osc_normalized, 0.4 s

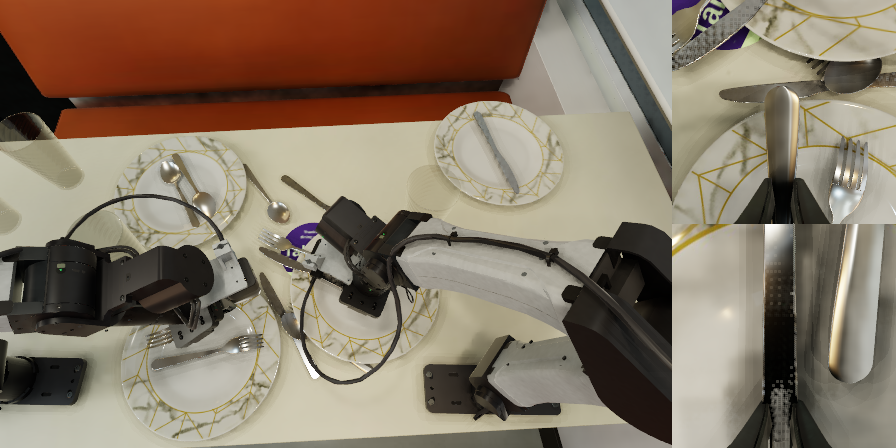R 151 -170 20, 6 16 -98, 93 -37 0, 12. L 107 32 97, 22 -39 -90, -88 -47 -2, 11. Camera -47 -145 688, 44 2 -90, 2 -100 -2

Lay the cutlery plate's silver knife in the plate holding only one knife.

[0.003, 0.006, 0.012, 0.016, -0.009, 0.002, 1.00, -0.328, 0.022, -0.118, -0.022, -0.011, -0.256, 1.00]
